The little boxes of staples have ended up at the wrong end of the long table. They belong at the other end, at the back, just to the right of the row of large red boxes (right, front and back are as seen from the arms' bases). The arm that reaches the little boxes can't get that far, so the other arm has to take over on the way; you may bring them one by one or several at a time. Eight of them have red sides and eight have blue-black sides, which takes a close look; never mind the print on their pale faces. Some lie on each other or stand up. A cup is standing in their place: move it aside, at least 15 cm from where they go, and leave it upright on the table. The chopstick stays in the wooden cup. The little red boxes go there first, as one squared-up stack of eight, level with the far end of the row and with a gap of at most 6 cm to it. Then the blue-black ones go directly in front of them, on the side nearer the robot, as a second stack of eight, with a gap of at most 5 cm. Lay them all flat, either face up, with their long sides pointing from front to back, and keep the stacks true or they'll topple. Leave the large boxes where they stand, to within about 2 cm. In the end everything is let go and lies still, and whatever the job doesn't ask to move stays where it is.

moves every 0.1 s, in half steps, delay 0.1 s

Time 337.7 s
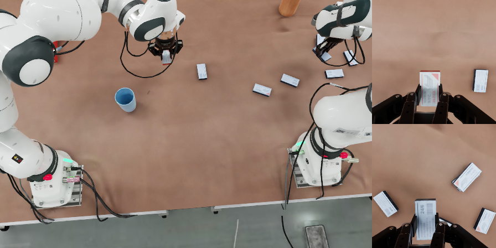C570 R640770427499600498584502554035e628625343 L475765420496600501599504514035e397643350

R431490463504508498490 L416494516496504490490
R439490467504506498490 L430494509496504490490
R431490465504506500490 L428494511498504490490
R425490464506508500490 L426494512498504490490
R421490464506508500490 L426494512498504490490
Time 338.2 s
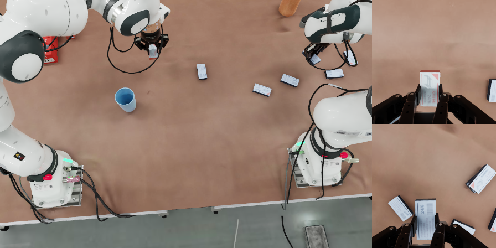C570 R629770424500600498586501551035e625624339 L461765427496600501599504514035e392641350

R415490462506510500490 L418494516498504490490
R413490462506510502490 L416494520498504490490
R419492464506510502490 L420494518498504490490
R419492464506510500490 L420494518498504490490
R417492464504510500490 L420494518498504490490
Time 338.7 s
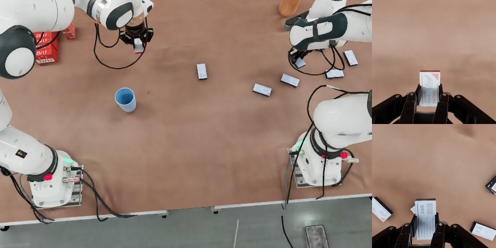C570 R612770419500600498589501546035e622624335 L445765434496600500599504514035e387639350

R421492464504510500490 L424496518500504490490
R421492464504508502490 L422496518500504490490
R421492464504510502490 L422496520500504490490
R425492466504510500490 L426496518500504490490
R423494468506510500490 L424494520500504490490
